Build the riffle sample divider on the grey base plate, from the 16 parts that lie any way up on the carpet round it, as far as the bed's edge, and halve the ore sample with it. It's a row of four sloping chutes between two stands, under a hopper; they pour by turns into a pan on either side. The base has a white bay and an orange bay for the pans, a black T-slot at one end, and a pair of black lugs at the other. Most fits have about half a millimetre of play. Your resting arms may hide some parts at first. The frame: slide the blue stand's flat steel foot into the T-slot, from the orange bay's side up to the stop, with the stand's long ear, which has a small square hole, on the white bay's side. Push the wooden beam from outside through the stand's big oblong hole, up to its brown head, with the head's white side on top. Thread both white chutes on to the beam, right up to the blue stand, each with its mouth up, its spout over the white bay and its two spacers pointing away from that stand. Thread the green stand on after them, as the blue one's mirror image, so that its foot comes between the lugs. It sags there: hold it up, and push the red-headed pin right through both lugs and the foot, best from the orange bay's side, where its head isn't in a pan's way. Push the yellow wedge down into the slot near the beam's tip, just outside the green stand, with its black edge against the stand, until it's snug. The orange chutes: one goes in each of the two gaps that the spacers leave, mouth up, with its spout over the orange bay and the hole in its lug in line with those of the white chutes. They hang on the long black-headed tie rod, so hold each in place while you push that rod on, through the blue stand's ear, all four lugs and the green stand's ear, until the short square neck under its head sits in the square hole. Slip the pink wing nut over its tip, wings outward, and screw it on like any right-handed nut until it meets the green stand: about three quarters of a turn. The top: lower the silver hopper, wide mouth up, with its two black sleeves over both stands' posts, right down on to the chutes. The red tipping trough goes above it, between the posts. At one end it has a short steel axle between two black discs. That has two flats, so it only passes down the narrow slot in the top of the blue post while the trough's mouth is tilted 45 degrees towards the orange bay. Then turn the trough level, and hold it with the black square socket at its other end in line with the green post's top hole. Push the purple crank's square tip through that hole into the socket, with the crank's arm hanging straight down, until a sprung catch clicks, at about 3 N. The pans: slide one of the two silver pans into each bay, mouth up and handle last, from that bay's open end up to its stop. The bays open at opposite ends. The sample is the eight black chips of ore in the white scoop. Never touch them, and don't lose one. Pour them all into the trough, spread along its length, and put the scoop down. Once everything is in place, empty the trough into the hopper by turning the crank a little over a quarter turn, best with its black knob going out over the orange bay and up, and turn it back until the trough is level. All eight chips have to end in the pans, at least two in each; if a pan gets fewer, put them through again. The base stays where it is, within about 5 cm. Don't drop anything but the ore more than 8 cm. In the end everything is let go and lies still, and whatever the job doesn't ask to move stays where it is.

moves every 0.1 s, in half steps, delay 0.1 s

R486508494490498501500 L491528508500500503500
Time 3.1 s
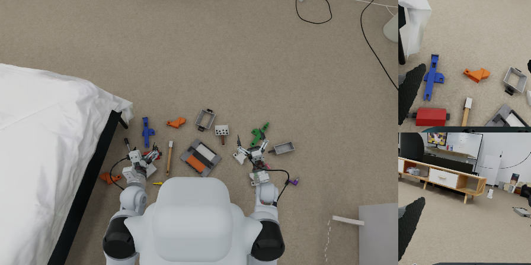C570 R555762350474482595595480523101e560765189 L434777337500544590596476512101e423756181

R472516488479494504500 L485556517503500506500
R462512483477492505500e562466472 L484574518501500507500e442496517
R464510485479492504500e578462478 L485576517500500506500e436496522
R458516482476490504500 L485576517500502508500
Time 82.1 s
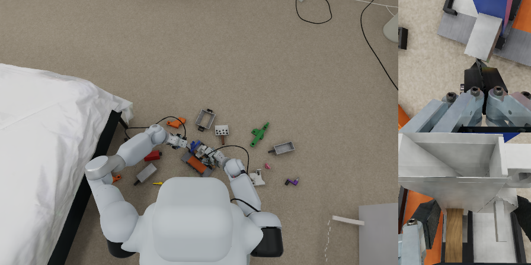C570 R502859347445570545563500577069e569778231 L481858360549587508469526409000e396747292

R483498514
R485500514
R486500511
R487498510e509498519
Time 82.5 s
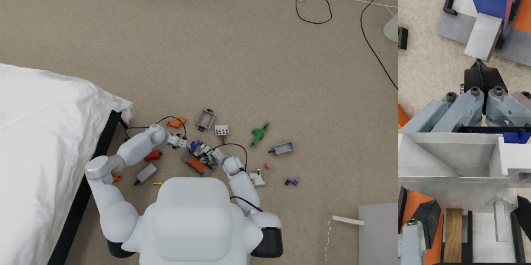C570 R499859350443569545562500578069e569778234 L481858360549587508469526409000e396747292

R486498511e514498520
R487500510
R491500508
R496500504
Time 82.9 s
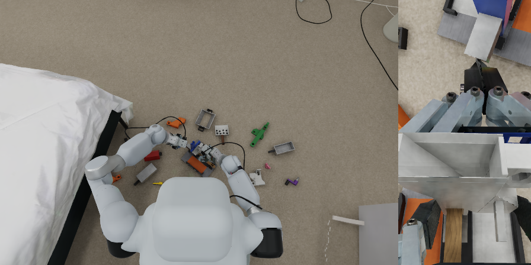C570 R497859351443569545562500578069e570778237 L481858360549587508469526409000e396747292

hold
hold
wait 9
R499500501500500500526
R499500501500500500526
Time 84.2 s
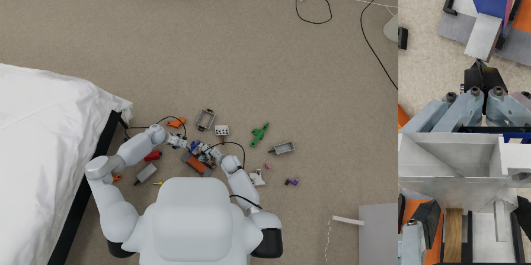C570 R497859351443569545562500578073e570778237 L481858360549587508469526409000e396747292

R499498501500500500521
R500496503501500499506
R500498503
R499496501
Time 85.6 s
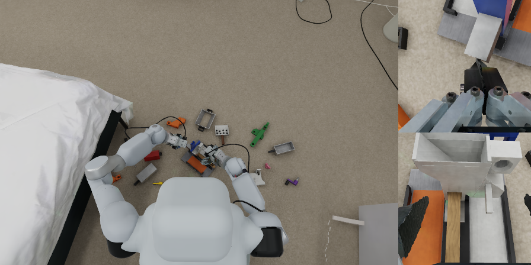C570 R506852345445569547565500576099e576776229 L481858360549587508469526409000e396747292

R542492477500508500500
R542498480500510500500
R556500475500516500500
R570508464499520499500
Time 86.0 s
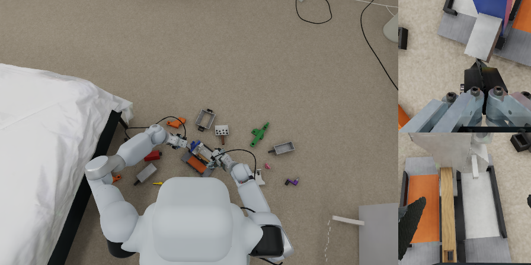C570 R516852341450569552572500570100e578773219 L481858360549587508469526409000e396747292

R545504474500512500500
R544502477500512500500
R559500475500516500500
R569506465497518500500
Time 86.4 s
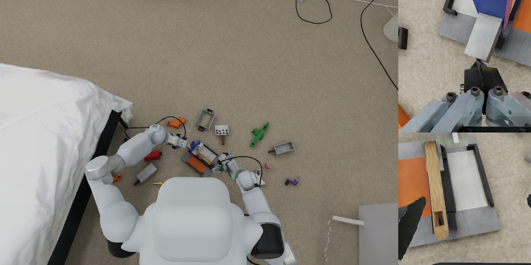C570 R526852336456570557579500562100e579770210 L481858360549587508469526409000e396747292

R546504476500512500500
R546502479500512500500
R559502472500516500500
R570506466499518499500
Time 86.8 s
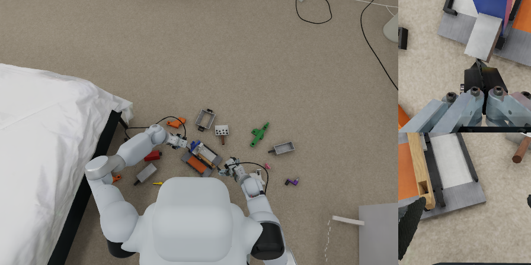C570 R537853331462570561585500553100e579767202 L481858360549587508469526409000e396747292

R546504476499512499500
R546502479500512500500
R556500475501516501500
R570508464499520501500
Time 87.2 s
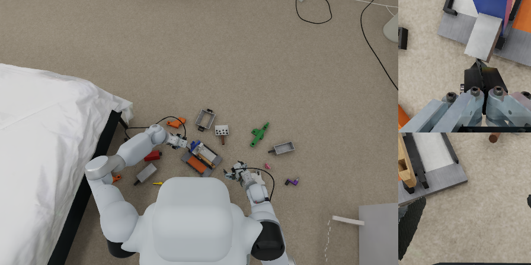C570 R548853326468570564590500544100e579763196 L481858360549587508469526409000e396747292

R545504474499512501500
R547502477499512499500
R559500475500516500500
R569506465500518500500
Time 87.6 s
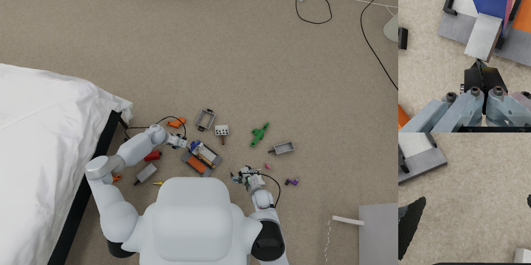C570 R558854321475570567594501535100e577760190 L481858360549587508469526409000e396747292

R547506474499512499500
R549508473499514499500
R560506470500518500500
R566508465497518500500e503478477
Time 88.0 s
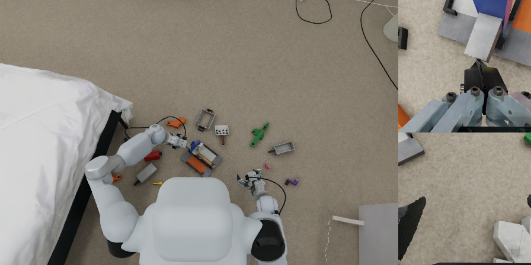C570 R569854316482570569597500525100e576757185 L481858360549587508469526409000e396747292

R549506473497512500500e510482485
R540504478499508499500
R539506480500510500500
R537506478499510499500
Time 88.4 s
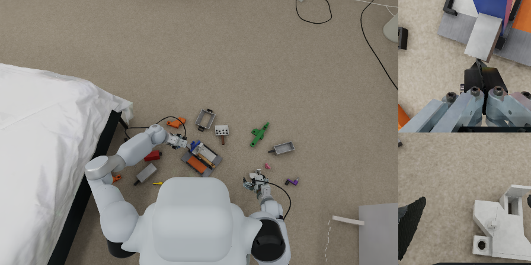C570 R577855312487570570599500517100e576755183 L481858360549587508469526409000e396747292

R530506480499508499500
R524504485500506500500
R520504489500506500500
R519504488e511490497
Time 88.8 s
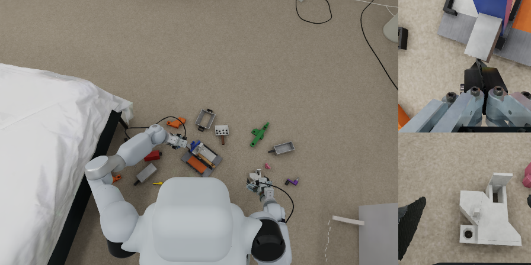C570 R582855310491570571599500513100e575753181 L481858360549587508469526409000e396747292

R517504489499504501500e514490498
R516506488497504500500
R516506488
R513504490
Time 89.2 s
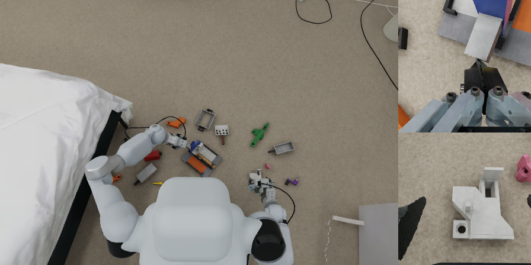C570 R584855308492571570599500510100e576752181 L481858360549587508469526409000e396747292

R507502493
R504502496
R504502496
R503500497
R503500497
R503502497
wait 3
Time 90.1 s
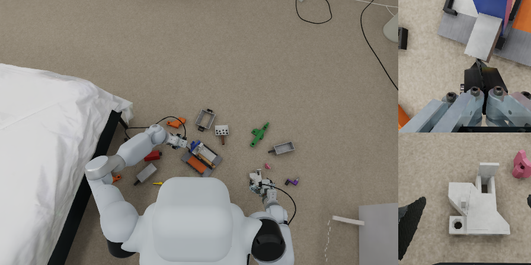C570 R585856307493571570599500510100e576753181 L481858360549587508469526409000e396747292

hold
R500528506500502500486
R498552513500500500486
R496544510500500500489
R495536513
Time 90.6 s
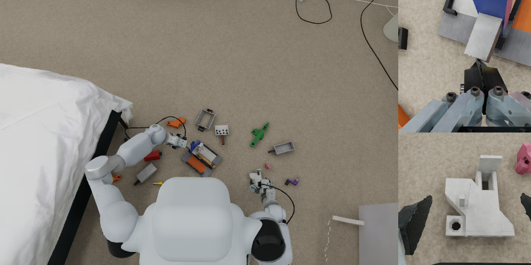C570 R586862309493571570600500510087e576756184 L481858360549587508469526409000e396747292

R494536517
R494534520
R497522514e509512519
R497516514e511508517
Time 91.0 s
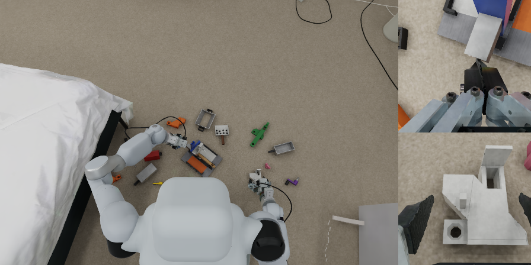C570 R585868311493571570600500509087e576759188 L481858360549587508469526409000e396747292

R497514514
R495512515
R497512514
R497508511
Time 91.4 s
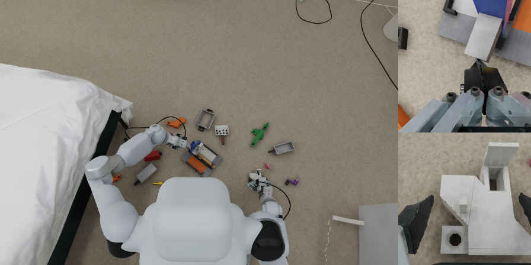C570 R585871313493571570600500510087e577761191 L481858360549587508469526409000e396747292

R497508511
R495508513
R495508513
R496504510
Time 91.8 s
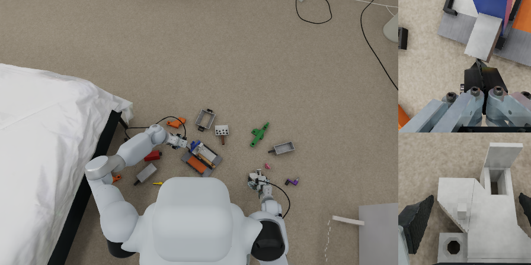C570 R585872315493571570600500510087e577762192 L481858360549587508469526409000e396747292

R496502504
R496500504
R496500504
R496500504
R496500504
hold
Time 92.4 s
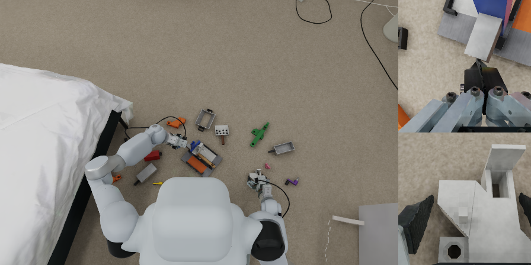C570 R585872316493571570600500510087e577762193 L481858360549587508469526409000e396747292

hold
hold
R500500500499500501470
R500500500500500500470
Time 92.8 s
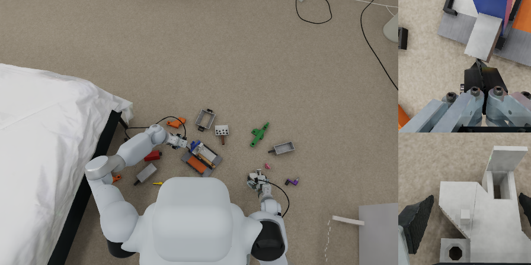C570 R585873315493571570600500510079e576762193 L481858360549587508469526409000e396747292

R501498501500500500478
R501500501500500500488
R500500500500500500488
R500498500501500501488
hold
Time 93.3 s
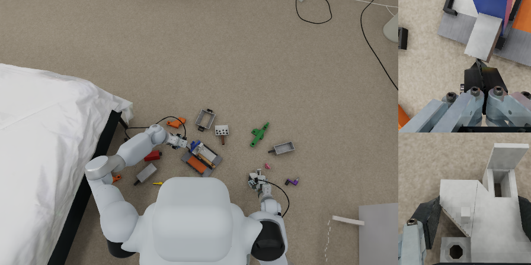C570 R584872316493571570600501510069e577762193 L481858360549587508469526409000e396747292

hold
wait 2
R501484499
R501466499
R500444503
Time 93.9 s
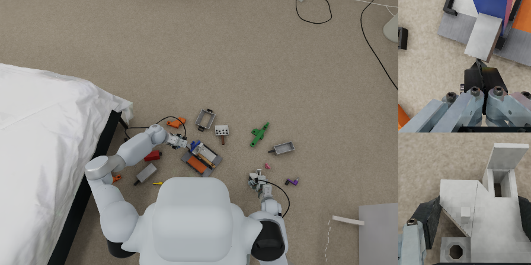C570 R585870315493571570600501509069e577761191 L481858360549587508469526409000e396747292

R498430504
R498452504
R497480506
hold
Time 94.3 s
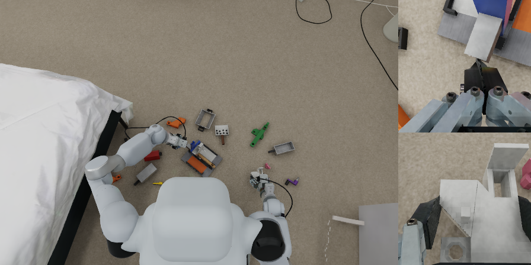C570 R585861316493571570600501510069e577758188 L481858360549587508469526409000e396747292

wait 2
R486498502494510511490
R474498505488522522490
R469492513489526524490
R471490516489526524490
